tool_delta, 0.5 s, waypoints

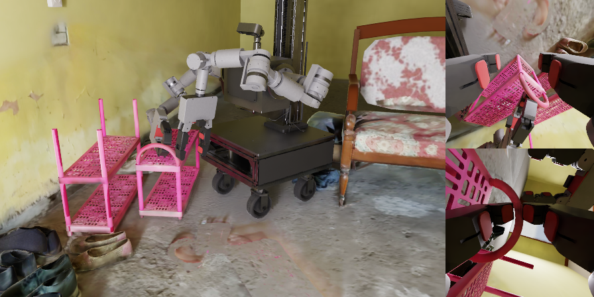R -274 648 1796, 32 14 -94, 26 -96 -5, 3. L -147 655 1718, -17 98 7, -78 -9 -62, 106. Camera 1042, 0 34 94, 100 0 0

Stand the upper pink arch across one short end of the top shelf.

R501495501500500500497 L500500500
